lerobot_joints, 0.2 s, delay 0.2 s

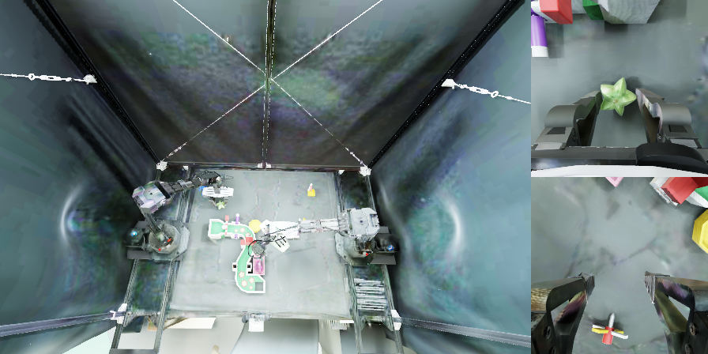R joints 0 16 1 0 78 -40, -2 -66 111, 2 -9 -100, 76 65 -5, 44. L joints 46 11 28 -11 61 -38, 195 229 37, -25 0 -97, 0 100 0, 41. Camera -234 9 1226, 45 -1 -90, 2 -100 2
{"right_j1.pos": 0.1, "right_j2.pos": 16.4, "right_j3.pos": 0.7, "right_j4.pos": -0.1, "right_j5.pos": 77.5, "right_j6.pos": -39.7, "right_grip.pos": 69, "left_j1.pos": 46.4, "left_j2.pos": 10.6, "left_j3.pos": 27.6, "left_j4.pos": -11.4, "left_j5.pos": 60.7, "left_j6.pos": -38.3, "left_grip.pos": 63}

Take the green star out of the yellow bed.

{"right_j1.pos": 7.7, "right_j2.pos": 21.9, "right_j3.pos": -7.6, "right_j4.pos": -2.2, "right_j5.pos": 78.5, "right_j6.pos": -53.7, "right_grip.pos": 71, "left_j1.pos": 46.5, "left_j2.pos": 10.6, "left_j3.pos": 27.7, "left_j4.pos": -11.4, "left_j5.pos": 60.6, "left_j6.pos": -38.3, "left_grip.pos": 0}
